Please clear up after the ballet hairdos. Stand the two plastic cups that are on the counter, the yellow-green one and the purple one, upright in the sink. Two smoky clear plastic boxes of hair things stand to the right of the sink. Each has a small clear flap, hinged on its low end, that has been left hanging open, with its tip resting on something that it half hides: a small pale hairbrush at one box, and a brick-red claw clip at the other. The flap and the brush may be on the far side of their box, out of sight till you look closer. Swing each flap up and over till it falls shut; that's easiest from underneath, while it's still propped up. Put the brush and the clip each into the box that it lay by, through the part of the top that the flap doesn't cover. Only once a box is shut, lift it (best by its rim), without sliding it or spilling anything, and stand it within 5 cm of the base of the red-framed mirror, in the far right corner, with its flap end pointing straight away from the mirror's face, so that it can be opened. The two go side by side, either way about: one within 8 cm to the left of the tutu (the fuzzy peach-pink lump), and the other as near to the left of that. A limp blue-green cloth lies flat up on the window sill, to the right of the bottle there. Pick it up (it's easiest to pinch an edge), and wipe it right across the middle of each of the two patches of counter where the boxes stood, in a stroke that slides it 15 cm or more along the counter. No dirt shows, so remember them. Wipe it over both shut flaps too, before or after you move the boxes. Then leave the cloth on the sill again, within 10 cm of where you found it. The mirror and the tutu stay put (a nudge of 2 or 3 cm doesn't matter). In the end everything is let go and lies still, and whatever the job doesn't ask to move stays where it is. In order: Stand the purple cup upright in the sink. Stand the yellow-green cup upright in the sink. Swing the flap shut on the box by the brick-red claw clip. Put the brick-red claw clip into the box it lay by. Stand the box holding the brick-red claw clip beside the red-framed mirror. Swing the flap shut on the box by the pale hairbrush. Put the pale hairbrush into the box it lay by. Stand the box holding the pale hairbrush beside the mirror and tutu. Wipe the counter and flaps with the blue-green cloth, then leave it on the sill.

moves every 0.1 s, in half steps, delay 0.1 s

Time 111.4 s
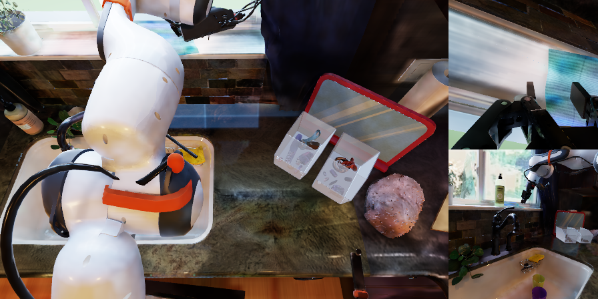C562 R478636419489593534406501465045e466591279

R491496494
R492498495
R497498495
hold
hold
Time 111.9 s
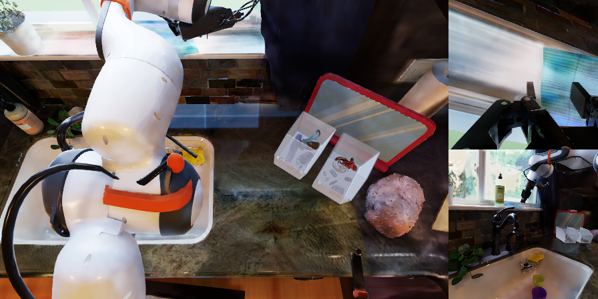C562 R476636419488594533407500464045e466591279

hold
hold
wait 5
R496516505500498500500
R492528510
R490534511500496500500
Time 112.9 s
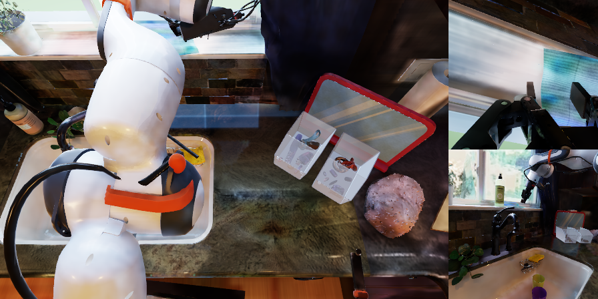C562 R477636419487594533407499464045e466592279

R492534513
R493530514
R494524516504498499500
R494520516
R494518516504498499500
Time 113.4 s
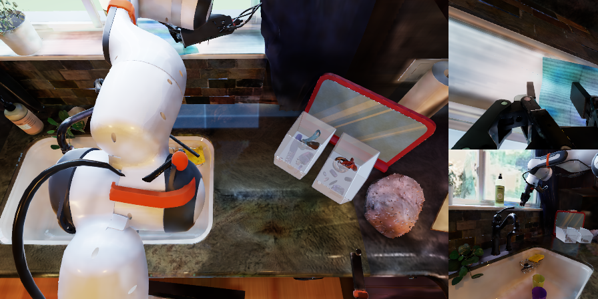C562 R475642419486594531408498462045e466594281

R493518514
R494518516504498499500
R494514516
R494514516
R494512516
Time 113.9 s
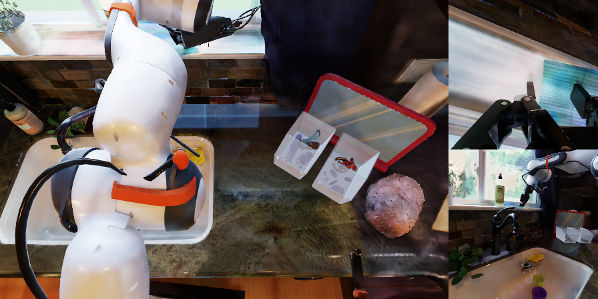C562 R475644420485594530408498460045e466595281

R495512515
R495512515
R494512513
R494512513
R495512508
R496512505
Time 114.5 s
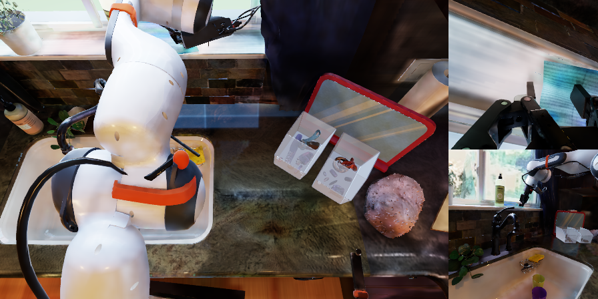C562 R474644421485594532408499460045e466595282

R497510502
R498510501
R497510499
R497510499
R497510499
R499510498
R499508498
R499508498
R499508498
R499508498
R499510498499500498460
R499510498499500498460
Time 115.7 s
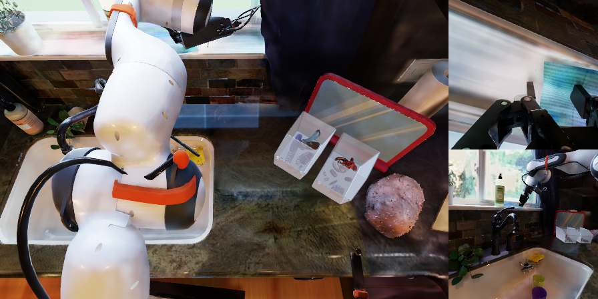C562 R474645422485593533408499460043e466595282

R501510497499500498460
R508514497499500498467
R502518492496500498477
R495522489494498499486
R491520487494498499491
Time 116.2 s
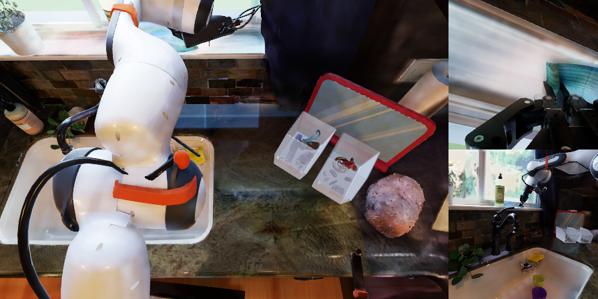C562 R475644423485593535408500461009e466595282

R491516487494498499491
R491514487494500499491
R491514487494500499491
R491514487494500499491
R491514487494500499491
R491514487494500499491
R491514487494500499491
R491514487494500499491
R491514487494500499491
R491514487494500499491
R496486464492510498491
R501458442489520498491
R510436412487534499491
R523418385484546498491
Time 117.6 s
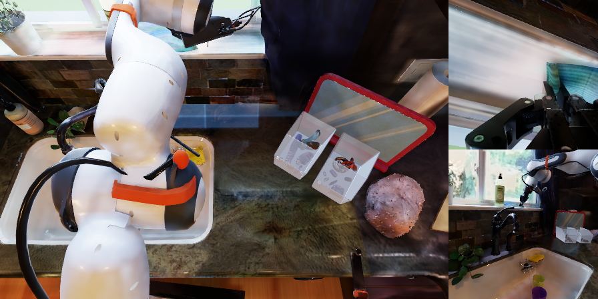C562 R475643422486593535407499464009e466593280

R540420367482552498491
R550434357480554499491
R544458373483542499491
R550488379481544500491
R557510386482550502491
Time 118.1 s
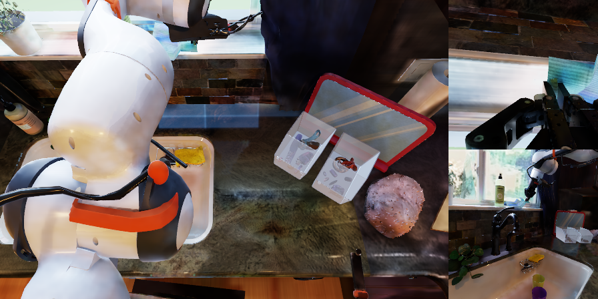C562 R479633409492594532401495490009e464581270

R563536406485552503491
R566552426488550503491
R558554443492544503491
R555560459494540502491
R552560471497538502491
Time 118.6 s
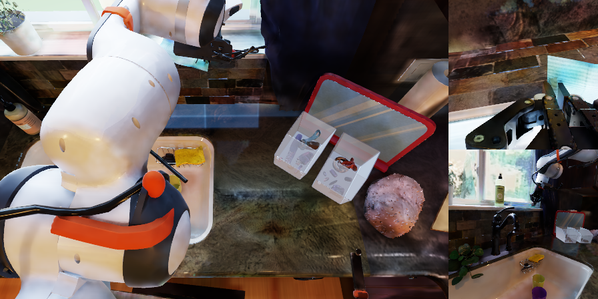C562 R489643400496596527402491518009e464576265

R553562479498536504491
R547550484497530502491
R548554485498530504491
R551556486496532505491
R552562485497536507491
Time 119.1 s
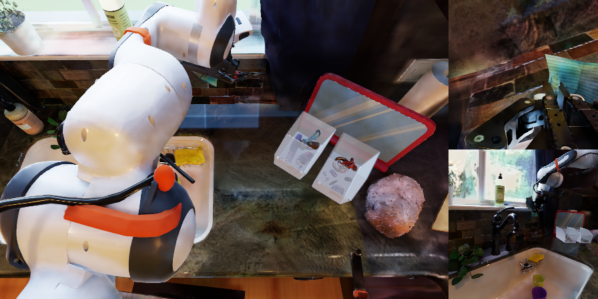C562 R497657399499597525407489535009e466578267

R545546485499530506491
R545542470494530506491
R546538453492532505491
R550540441488534508491
R540526448492528505491
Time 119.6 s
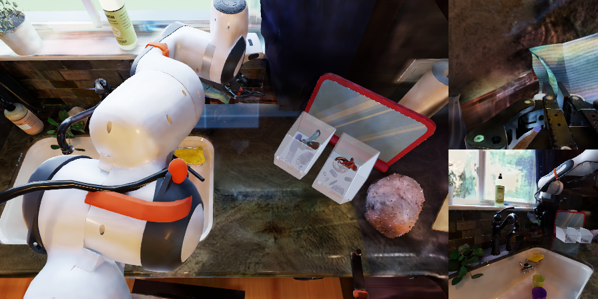C562 R505670396500598522415488551009e468581270

R537528440492528505491
R533532433489528505491
R532538422489528505491
R526528430491524504491
R524530427491524504491
